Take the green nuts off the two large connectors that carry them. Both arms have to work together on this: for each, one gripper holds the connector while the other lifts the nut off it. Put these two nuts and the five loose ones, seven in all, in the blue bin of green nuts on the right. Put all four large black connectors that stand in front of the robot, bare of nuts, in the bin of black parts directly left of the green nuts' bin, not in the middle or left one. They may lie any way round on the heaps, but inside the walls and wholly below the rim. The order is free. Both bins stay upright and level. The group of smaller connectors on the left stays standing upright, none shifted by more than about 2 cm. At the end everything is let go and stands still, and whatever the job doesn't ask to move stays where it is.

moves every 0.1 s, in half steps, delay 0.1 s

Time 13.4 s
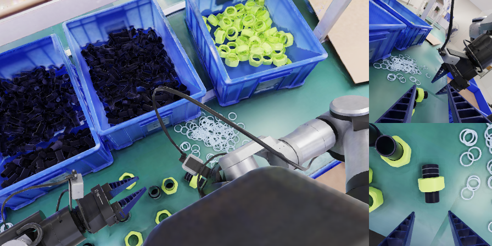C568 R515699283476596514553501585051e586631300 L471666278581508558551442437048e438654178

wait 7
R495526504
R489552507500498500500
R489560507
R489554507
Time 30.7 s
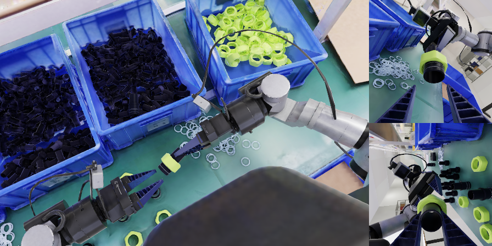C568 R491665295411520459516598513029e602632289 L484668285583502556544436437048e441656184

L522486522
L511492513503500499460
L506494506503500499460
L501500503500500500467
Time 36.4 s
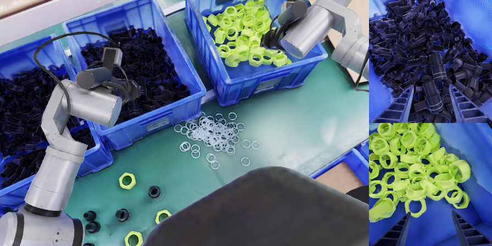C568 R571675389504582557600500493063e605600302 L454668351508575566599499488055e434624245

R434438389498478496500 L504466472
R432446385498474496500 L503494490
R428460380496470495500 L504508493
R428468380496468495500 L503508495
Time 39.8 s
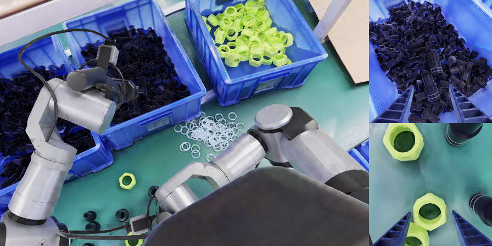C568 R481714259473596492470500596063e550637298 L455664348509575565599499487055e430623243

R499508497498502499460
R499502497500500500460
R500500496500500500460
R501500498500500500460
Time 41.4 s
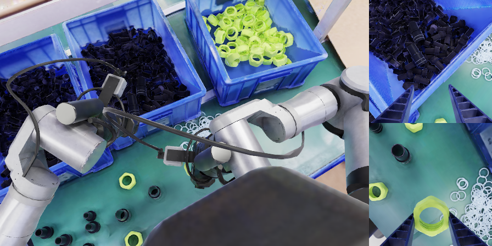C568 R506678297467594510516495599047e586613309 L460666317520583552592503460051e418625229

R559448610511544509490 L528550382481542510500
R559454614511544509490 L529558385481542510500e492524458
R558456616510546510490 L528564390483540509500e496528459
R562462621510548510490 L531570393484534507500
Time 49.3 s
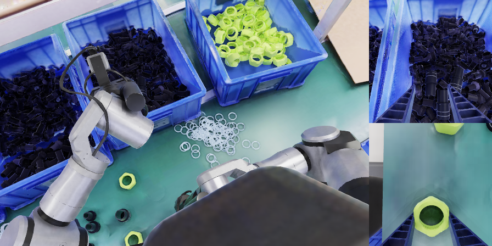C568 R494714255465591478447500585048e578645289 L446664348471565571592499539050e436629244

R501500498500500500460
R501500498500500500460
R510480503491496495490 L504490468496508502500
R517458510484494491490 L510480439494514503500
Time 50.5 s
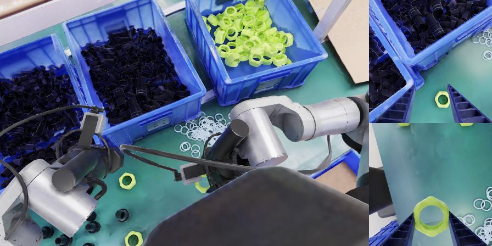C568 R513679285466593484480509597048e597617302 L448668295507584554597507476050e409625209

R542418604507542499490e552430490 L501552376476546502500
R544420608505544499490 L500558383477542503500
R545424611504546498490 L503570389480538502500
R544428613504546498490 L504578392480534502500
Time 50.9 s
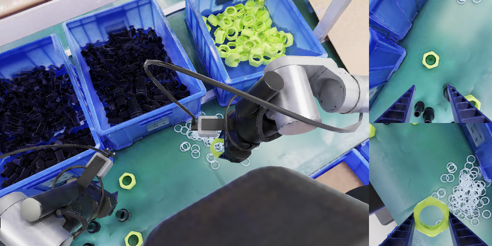C568 R522662306464593498511506599048e606603300 L448680271520591536583503445050e405622193

R546434616502546497490 L506570413486524501500
R547438619500548496490 L508558438490516501500
R546448625500548496490 L504532468495506501500
R546456625499546497490 L501510489
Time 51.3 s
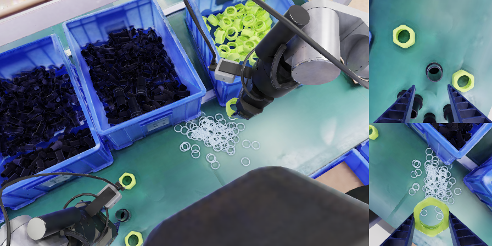C568 R532651330469595510543505590048e608594301 L450691258523594525576499435050e405621185

R548474626498546496490
R546486630498546496490
R542516625498544496490
R539536621499544497490
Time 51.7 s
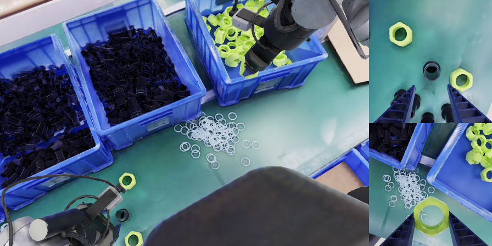C568 R542648357476596518570504571048e601596305 L450691258523594525576499435050e405621185

R533568604498542496490
R525588593498540496490
R519610571498536496490
R515616559498534496490
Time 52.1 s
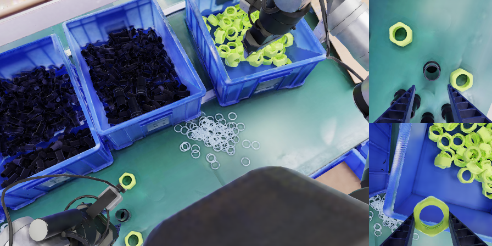C568 R548666376485596523587502549048e590603310 L450691258523594525576499435050e405621185

R509624544497532498490
R505628535498530499490
R505620524499524497490
R503608515499520497490
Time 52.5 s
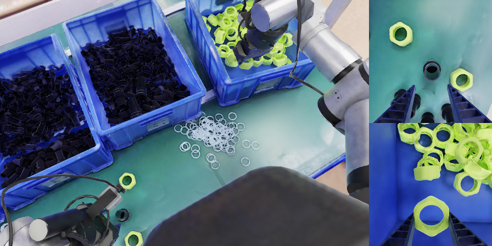C568 R549692384492597524595501530048e578612312 L450691258523594525576499435050e405621185

R500572512498510499516
R501546505498504499516
R501516507502502501514
R501504503
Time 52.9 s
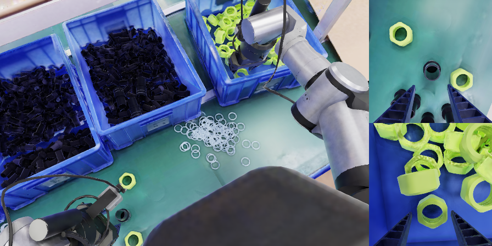C568 R549704385493597523597501525062e569616312 L450691258523594525576499435050e405621185

hold
hold
hold
R501468498 L506522506
R501436494502496501500 L510544510
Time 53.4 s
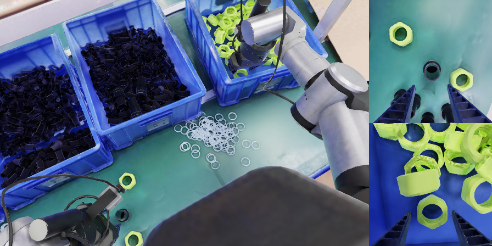C568 R550701385493597523597501525063e573615311 L449693259522594526576500435050e406623185

R494398483502484504500 L517550510
R489380471502476508500 L514544508
R480374459506470510500 L512536507
R473382446506468510500 L510530506
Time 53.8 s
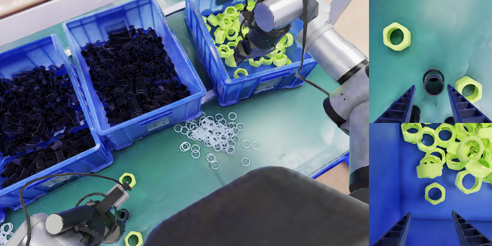C568 R548678379484596524592505539063e587609310 L452702261522594526576500435050e408628187

R460400424505464512500 L507516504499500497460
R452414410505462512500 L504506500499500497460
R444440397505460512500 L503502499500500500464
R438456391506458513500e543498474 L504502498500500500473
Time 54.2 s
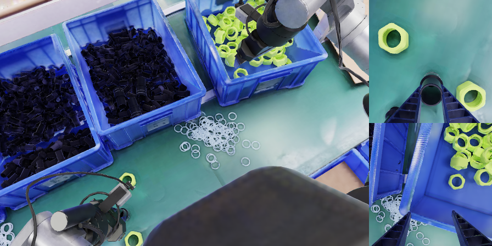C568 R538660362469593521578512562063e600603305 L452704262523594526576499435028e409629187

R433480383506456513500e534512473 L497474494500500500473
R429492381505454515500 L491448492500500500473
R429506381505454515500 L487412518505498499490
R430514384505454515500 L492392542506496497490
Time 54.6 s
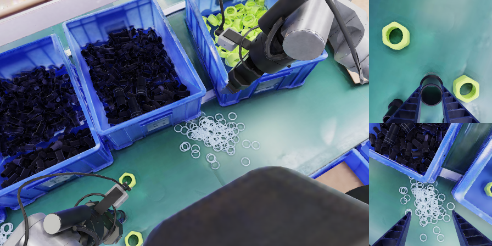C568 R523658338455588512553515584063e606605300 L451694261524594526577498436028e407626189

R428524383504452516500 L496386567511496497490e489480551
R428530383504452516500 L502388582511494497490e495490566
R430538384504454516500 L509396597512492495490
R429542386504454516500 L510404607515492495490
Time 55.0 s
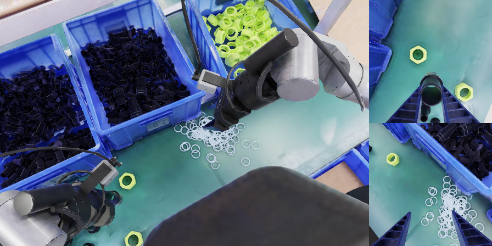C568 R508663315442582498519516597063e606613298 L451672276525591533579500439028e405621200

R431546387504454514500 L517418611513490494490
R431548387504454514500 L521426616513488494490
R430550389504456516500e452576487 L525440622513490494490
R432552390503458515500e448574482 L525452625513490494490
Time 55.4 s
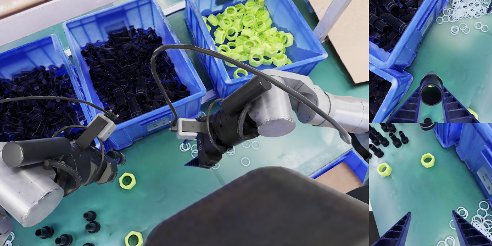C568 R493673292437575481485511598063e598626296 L456657300527586543584501445028e409619219

R433556391502460513500 L530468630512488491490
R433558395502462513500 L531480631512488491490
R433560395502464513500 L531502628511490493490
R434562398503466511500 L533516627512490495490
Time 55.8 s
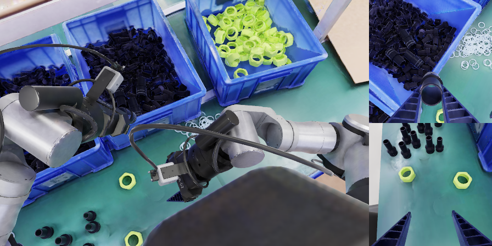C568 R479685270437570465457506590063e586640292 L462653327528580553588500452028e419619235

R434564398502470508500 L533542620510490494490
R435564401502474508500 L532560613508490493490
R449552420501480505500 L524586594507490495490
R463540440501486503500 L524598583507492495490
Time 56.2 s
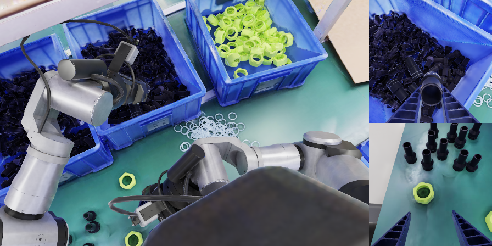C568 R467697251441567455440501580063e574648287 L469664351528574561591500458028e434621247

R479520472502494501500 L519604559505492496490
R494508490 L514602545502494497490
L507574527501496498524
L501546514498496499524
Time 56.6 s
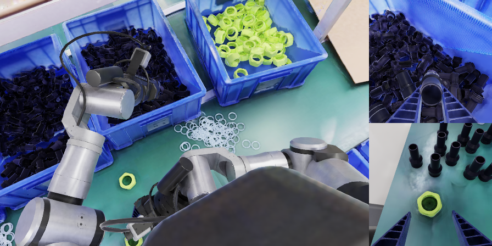C568 R464700247442567454438501579063e569650284 L472684360527572564592499462031e446624252

L501516507500500500519
L501504503
hold
hold
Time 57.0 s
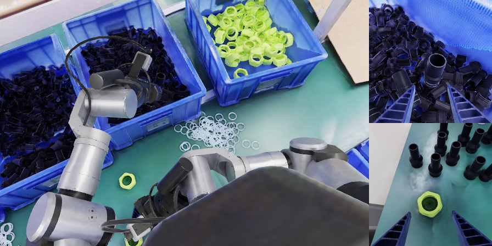C568 R464700247442567454438501579063e569650284 L472687361527572564592499462050e449624253

L503496502
L503496502
L503496502
hold
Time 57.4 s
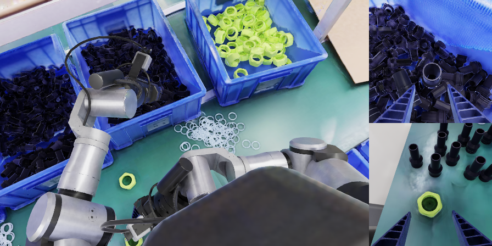C568 R464700247442567454438500579063e569651284 L472686361527572564592499462050e449624253

hold
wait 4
R490522490500500500505 L496474491
R479546481500498500505 L492448482
R479556476 L479422460
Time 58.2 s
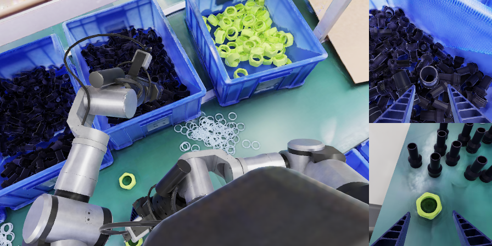C568 R461704245442567453437500578067e567652283 L472680360527572564593499462050e444624251

R482554483 L476408440
R486542485 L480420447
R488534489 L486440460
R494518494500500500460 L492472477
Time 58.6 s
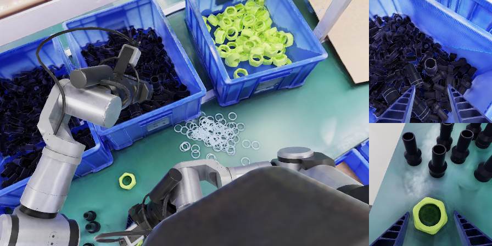C568 R458713242442567453437500578067e563654279 L468665350527572564592499462050e433624245

R501508498500500500460 L495492493
R501502498499500502460 L498504496
R501500498499502502460 L498506496
R503500499498502499460 L497504498
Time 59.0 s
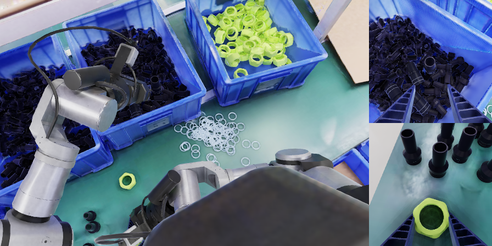C568 R458714242442566453437500578047e563654279 L467663349527571564592499461050e431623244

R502500501498500499460 L497504498
L497504498
L497502498
hold
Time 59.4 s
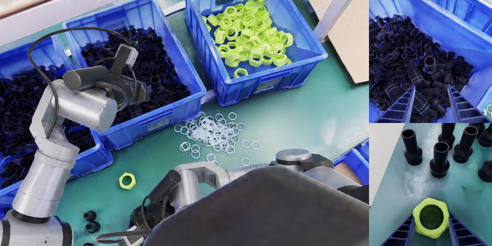C568 R458714242442566453437501578047e563654279 L467664349527572564592499462050e430623243

hold
R511474513500502500490 L480490475499496502500
R525448526500504500490 L462480449497492501500
R540426551502510501490 L441476422497488501500
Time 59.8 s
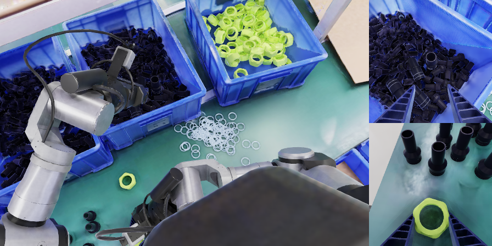C568 R461709245442567454439501579047e568652281 L463662344525573564594499465050e426624239

R552416571500518500490 L431476403495484501500
R559416587500524500490 L422482395495480501500
R560420589500526500490 L426482396495480501500
R561426595498530499490 L423488394492478502500
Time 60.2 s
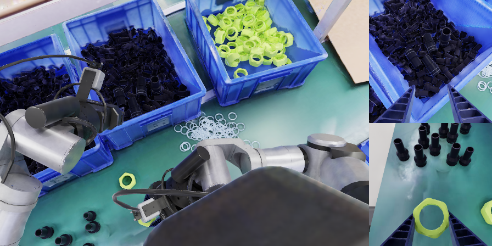C568 R473693263435568465453501588047e582645287 L446658322515576563598498479050e414624223

R562430597498532499490 L423486396492478502500e463500415
R563436603499534497490 L422492395493478501500e469500409
R563440603499536497490 L419494396495476501500
R561444606501538498490e567456492 L417500395494478503500
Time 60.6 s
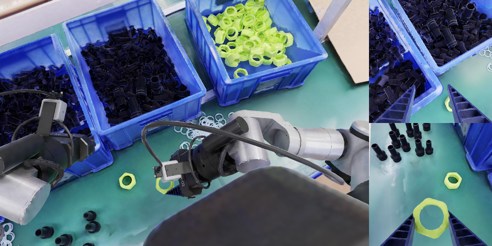C568 R486680285430569481477503597047e597636289 L429657301503580560600498497050e407623205

R560446608500540500490e561458486 L421504397495482501500
R564452610498542499490 L434512421496488500500
R565454613499542497490 L449518441497492501500
R562458614499544497490 L476510470
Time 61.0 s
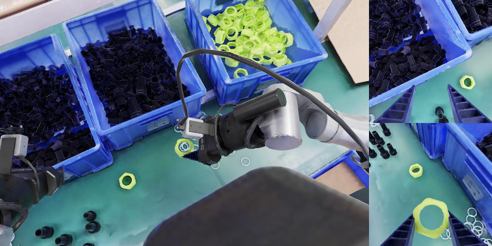C568 R499669308428570503507504600047e608626288 L415659284497582558600499506050e404619188

R564462617499544497490 L493504492
R564470617498544496490
R565472620498546496490
R564478622500544496490
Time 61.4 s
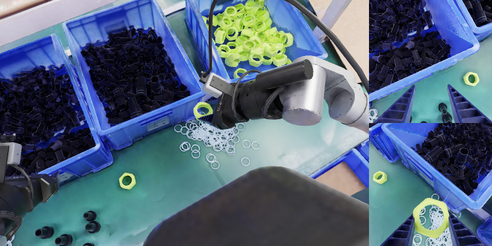C568 R512662333434571525540505592047e613619288 L414659283497582557600499507050e404619184

R563482623500544496490
R560488624499544497490
R559494626499542497490
R559508623498542496490
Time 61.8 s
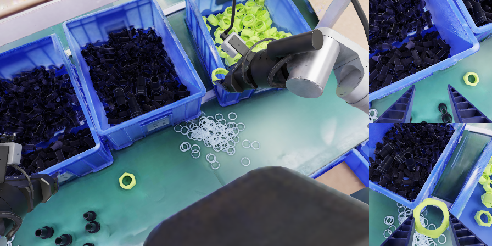C568 R525659359447573544566503575047e611617292 L415659283497582557600499507050e404619184

R557516622497540498490
R550532618497538498490
R548542622498538499490e441526535
R538562611497534498490
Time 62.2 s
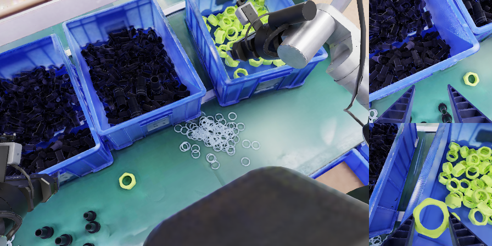C568 R537664385463574557585502553047e602619298 L415659283497582558600499507050e404619184

R534576607497532498490
R521596593497528498490
R515608582498528499490
R504610558498522499490
